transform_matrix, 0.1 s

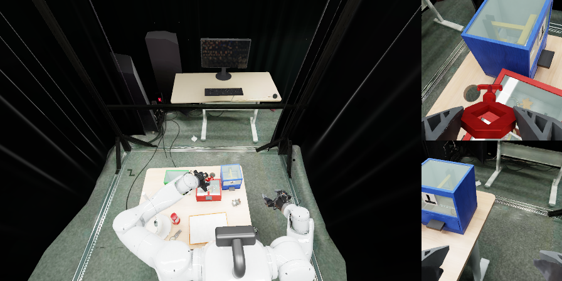R 361 -294 241, 78 24 -57, 30 -96 0, 79. L 490 88 212, 48 -48 -74, -85 -47 -24, 42. Camera -57 72 1274, 64 -1 -77, -3 -100 -1
right matrix: 0.548 0.295 0.783 0.361 0.168 -0.955 0.243 -0.294 0.820 -0.001 -0.573 0.241; gripper: 0.079
left matrix: 0.232 -0.846 0.479 0.490 -0.741 -0.473 -0.476 0.088 0.630 -0.244 -0.737 0.212; gripper: 0.042

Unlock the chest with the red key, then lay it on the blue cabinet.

left matrix: 0.243 -0.790 0.563 0.489 -0.642 -0.566 -0.517 0.083 0.728 -0.236 -0.644 0.211; gripper: 0.000
